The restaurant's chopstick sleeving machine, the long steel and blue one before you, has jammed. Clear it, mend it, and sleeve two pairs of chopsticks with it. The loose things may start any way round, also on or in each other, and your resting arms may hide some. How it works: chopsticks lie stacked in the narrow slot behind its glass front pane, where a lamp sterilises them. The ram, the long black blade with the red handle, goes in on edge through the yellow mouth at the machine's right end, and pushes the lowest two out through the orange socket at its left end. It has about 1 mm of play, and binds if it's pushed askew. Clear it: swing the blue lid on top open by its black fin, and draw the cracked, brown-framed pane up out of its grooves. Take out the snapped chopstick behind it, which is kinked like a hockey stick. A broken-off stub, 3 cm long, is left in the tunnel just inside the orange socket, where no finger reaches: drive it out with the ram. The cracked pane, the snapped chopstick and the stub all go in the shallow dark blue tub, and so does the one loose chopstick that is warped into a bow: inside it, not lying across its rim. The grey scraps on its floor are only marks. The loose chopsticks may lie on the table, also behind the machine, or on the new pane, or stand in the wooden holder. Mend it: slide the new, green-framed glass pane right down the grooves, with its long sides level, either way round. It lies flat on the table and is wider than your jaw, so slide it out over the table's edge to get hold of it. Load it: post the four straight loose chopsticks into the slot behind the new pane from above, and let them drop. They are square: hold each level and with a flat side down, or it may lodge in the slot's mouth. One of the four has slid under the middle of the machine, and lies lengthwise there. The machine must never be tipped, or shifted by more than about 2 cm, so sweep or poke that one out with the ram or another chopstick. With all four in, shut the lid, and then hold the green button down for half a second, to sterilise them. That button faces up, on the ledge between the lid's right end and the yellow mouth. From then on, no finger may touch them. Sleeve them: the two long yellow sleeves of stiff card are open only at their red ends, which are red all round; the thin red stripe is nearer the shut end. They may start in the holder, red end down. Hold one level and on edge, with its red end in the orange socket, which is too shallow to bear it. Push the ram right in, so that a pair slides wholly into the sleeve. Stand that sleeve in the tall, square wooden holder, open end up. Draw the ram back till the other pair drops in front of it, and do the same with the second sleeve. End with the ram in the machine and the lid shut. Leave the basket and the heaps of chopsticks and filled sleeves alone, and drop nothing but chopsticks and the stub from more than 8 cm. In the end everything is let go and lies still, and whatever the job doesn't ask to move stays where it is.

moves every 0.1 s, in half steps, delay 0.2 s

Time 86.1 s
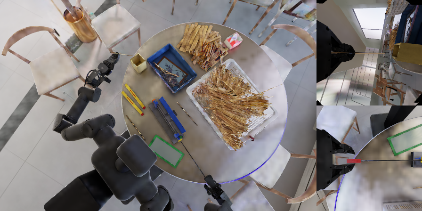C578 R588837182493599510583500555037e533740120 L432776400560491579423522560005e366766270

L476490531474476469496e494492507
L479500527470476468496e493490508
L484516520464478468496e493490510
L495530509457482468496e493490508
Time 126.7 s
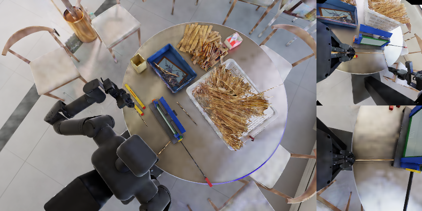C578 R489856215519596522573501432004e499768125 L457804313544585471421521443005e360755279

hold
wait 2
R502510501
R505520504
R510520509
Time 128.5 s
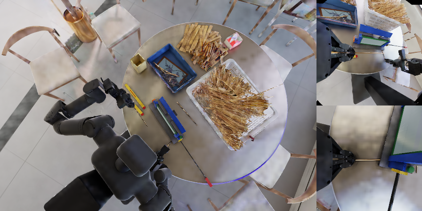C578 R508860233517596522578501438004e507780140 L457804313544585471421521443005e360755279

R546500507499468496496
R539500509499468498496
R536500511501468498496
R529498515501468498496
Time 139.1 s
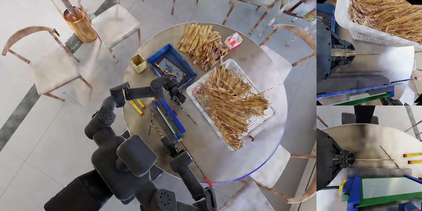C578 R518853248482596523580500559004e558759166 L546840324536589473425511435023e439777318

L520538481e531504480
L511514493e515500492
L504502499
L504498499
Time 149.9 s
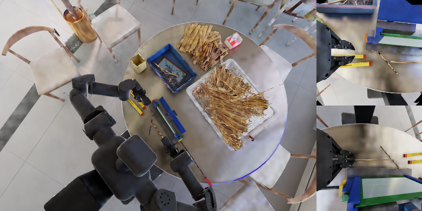C578 R518853248482596523580500559004e558759166 L464845337503600495422500437024e384752325

L471518512505500506500e491496495
L493504504
hold
hold
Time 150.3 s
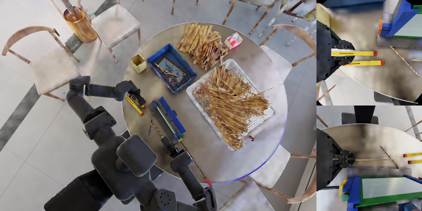C578 R518853248482596523580500559004e558759166 L456851341499600500422499438024e381752323

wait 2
R502494501e504496501
R510476503498504506496e512482502
R519452506496506513496e522460496
R531426515499508516496e529442494
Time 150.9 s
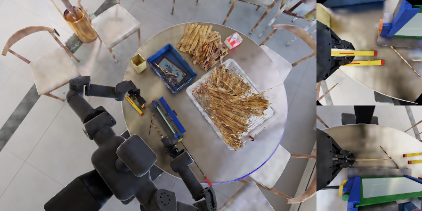C578 R518851247480596522581503559005e560756165 L456851341499600500422499438024e381751323

R533404522503512520496e531430488
R529386528504512522496e525426485
R524378532506512521496e520428483
R516384532509510519496e513436483
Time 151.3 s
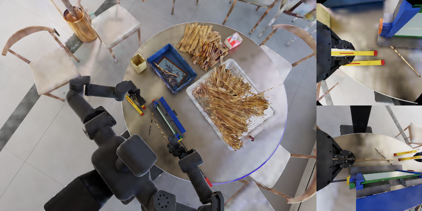C578 R521833249465591522583519552005e564745163 L456851341499600500422499438024e381751323

R509404526508508515496e507450483
R508438517506506508496e503470488
R505474510e502486494
R501494502
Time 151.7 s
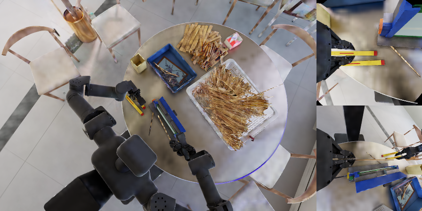C578 R523814254457585529584526548005e567735160 L456851341499600500422499438024e381751323

hold
hold
hold
R498502512501498498496e506502516
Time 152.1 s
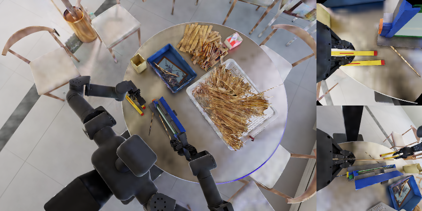C578 R523814254457585529584526548005e567734163 L456851341499600500422499438024e381751323

R503510540499498489496e514504556
R506518573498496479496e523500605
R509520588497490468496e522490638
R514516586495488461496e512476648
R514508571496488463496e501470630
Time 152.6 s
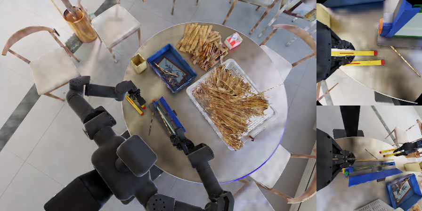C578 R525817266469591527586515550005e570733177 L456851341499600500422499438024e381751323

R514502546497490474496e496476584
R508500517499496489496e496488534
R503500503
hold
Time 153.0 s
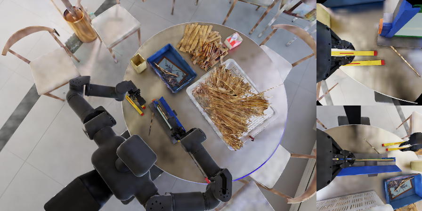C578 R527818276484596524584500555005e570730195 L456851341499600500422499438024e381751323

hold
hold
R498506506
R495512509
R493516510
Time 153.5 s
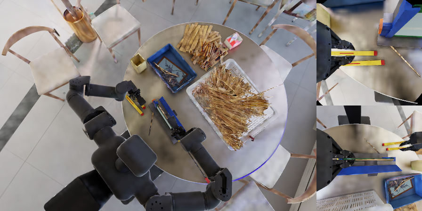C578 R527819276484596524584500554005e570730196 L456851341499600500422499438024e381751323

R491518508
R494512505
R498506501
R499502502500498500520
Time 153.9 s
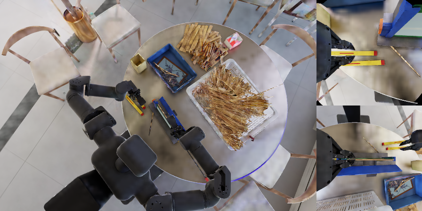C578 R526821277484596524584500554005e570731198 L456851341499600500422499438024e381751323

R498502501500498500520
R498500501500500500516
R498500501500500500506
hold
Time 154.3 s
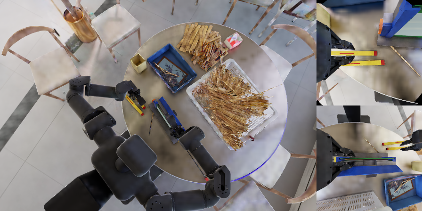C578 R526822278484596524584500555022e570731198 L456851341499600500422499438024e381751323

hold
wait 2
R500488500
R500474500
R502466501
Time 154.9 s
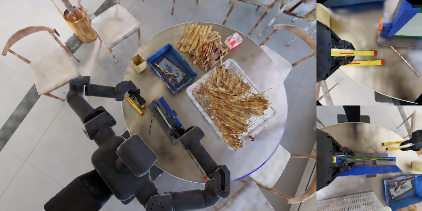C578 R525821278484596524584501555022e570731198 L456851341499600500422499438024e381751323

R504466501
R504480501e502478501
R504492501e501484502
R504498499
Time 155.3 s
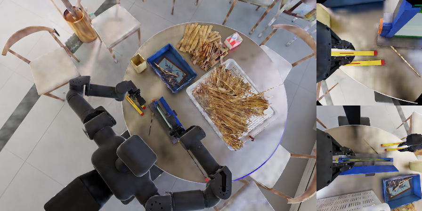C578 R525815278484596524584500555022e570728198 L456851341499600500422499438024e381751323

hold
hold
hold
hold
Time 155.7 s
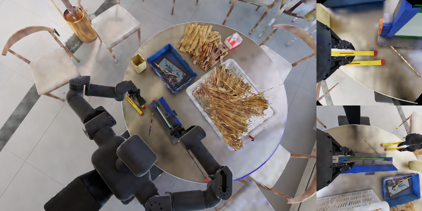C578 R526815278484596524584500555022e570729198 L456851341499600500422499438024e381751323

R480506504503500503500e498514499
R429520514512506514500e493550494
R375530521521512527500e486590485
R354528515521518533500e478610477
R373516506516524532500e473602473
R416506500508518523500e477570479
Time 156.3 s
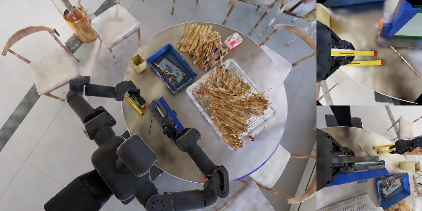C578 R506819283474588539588505548022e568739196 L456851341499600500422499438024e381751323

R463502497503508511500e489532488
R492500500
hold
hold
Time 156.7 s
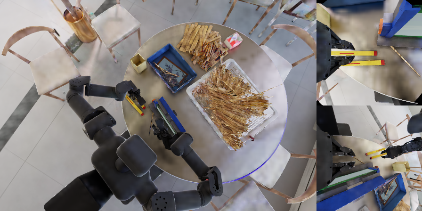C578 R496819283469584544591512541022e565750193 L456851341499600500422499438024e381751323

hold
R498510512502504501500e494510505
R495534538507516498500e480538513
R488566563512532495500e456572520
R470592564511542497500e433600522
R460604549509548497500e414612516
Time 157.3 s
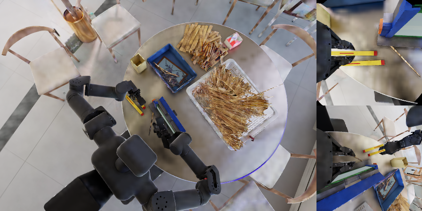C578 R497825292478581554596507529022e560758195 L456851341499600500422499438024e381751323

R450602527507550496500e400608508
R443590502505546497500e398594501
R446570486502536499500e411570497
R459544484498522499500e440542497
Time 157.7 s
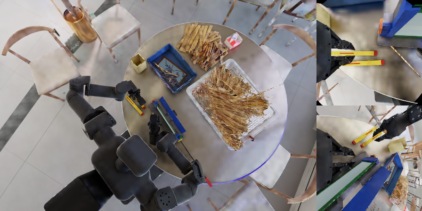C578 R492843301505577564600500492022e545775198 L456851341499600500422499438024e381751323

R478518491498508501500e473518500
R494502500
hold
hold
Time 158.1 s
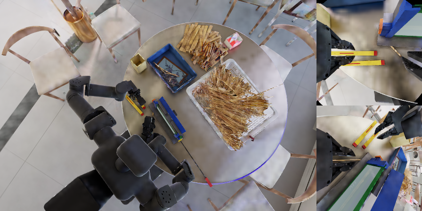C578 R487848299511577563599500483022e535783197 L456851341499600500422499438024e381751323

hold
R500512500
R500524500
R499540496500498500500
R497548497
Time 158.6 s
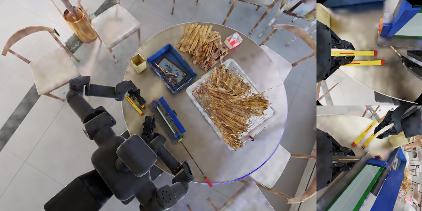C578 R488850299511577563598500483022e535783197 L456851341499600500422499438024e381751323

R499540496
R497526497
R496518501
R496518499
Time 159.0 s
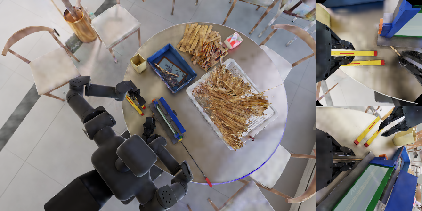C578 R488858299510577563599500483022e533784196 L456851341499600500422499438024e381751323

R496510499498498499477
R496504499498498499477
R496500499500498500485
hold
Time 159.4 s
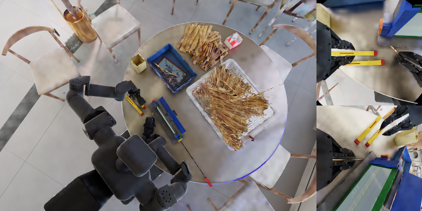C578 R487860299510577563599500484004e533784196 L456851341499600500422499438024e381751323

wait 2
R493498488
R486494477
R472494460
R466498452
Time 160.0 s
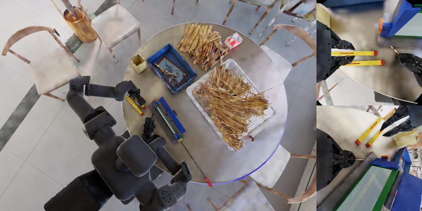C578 R486859297510577563599500485004e533785195 L456851341499600500422499438024e381751323

R470502460
R475488465
R475470463
R480462475
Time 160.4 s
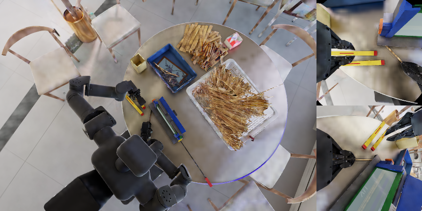C578 R481858289510577563599500484004e532785191 L456851341499600500422499438024e381751323

R490460493
R499474502
R503488505
hold
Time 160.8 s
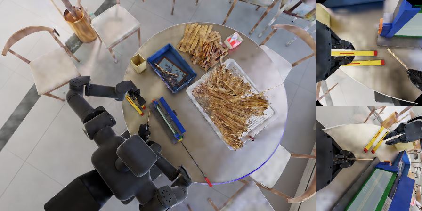C578 R478851286509577563599500485004e533785189 L456851341499600500422499438024e381751323

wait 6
R505496506500498500496e504498501
R514486517504490501496e518488501
R526470531508482502496e540476499
R543454538511474499496e557462498
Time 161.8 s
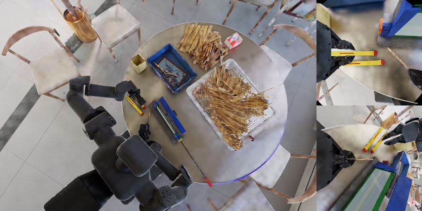C578 R479850287506577564599502488004e536783189 L456851341499600500422499438024e381751323

R551436540511468499496e566450497
R556424536509464497496e573440494
R559416526509462497496e572432490
R557414511506462495496e569428485
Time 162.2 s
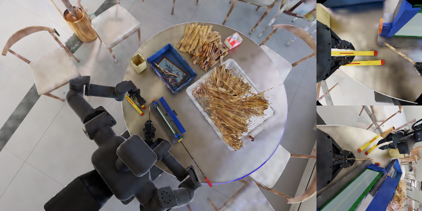C578 R486839294490573568599502513004e547775188 L456851341499600500422499438024e381751323

R557418496503464490496e561428483
R550424488501468490496e551432484
R545438482498474491496e541440483
R534452483498480493496e528452483
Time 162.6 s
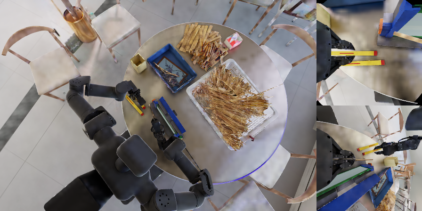C578 R495823292474573564592499539004e559762186 L456851341499600500422499438024e381751323

R522470488499488496496e516470488
R512486495e506488493
R504498499
hold
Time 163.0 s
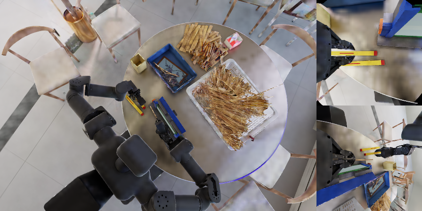C578 R499817290470574560588497548004e563755184 L456851341499600500422499438024e381751323

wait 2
R507502504e500500500
R522504511498496499496e501498498
R545506518496494501496e503496497
R563506521496494501496e504492495
